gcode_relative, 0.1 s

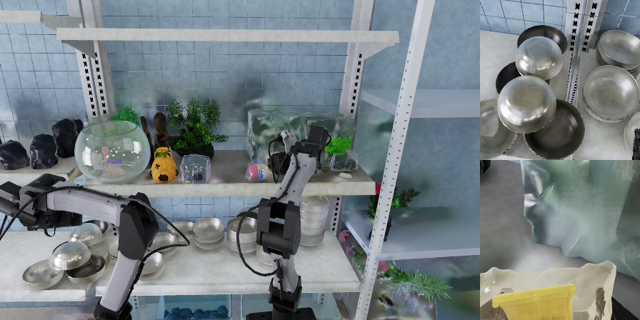R 296 -252 393, 82 46 -33, 48 -88 -3, 49. L 188 395 297, 84 0 -55, 2 -100 3, 94. Camera -720 5 833, 91 -13 -38, -14 -99 1

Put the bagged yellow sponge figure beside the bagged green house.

T1 G91 G1 X0.0 Y0.0 Z0.0 A0.0 B0.0 C0.0 S37.7
T2 G91 G1 X0.0 Y0.0 Z0.0 A0.0 B0.0 C0.0 S93.9
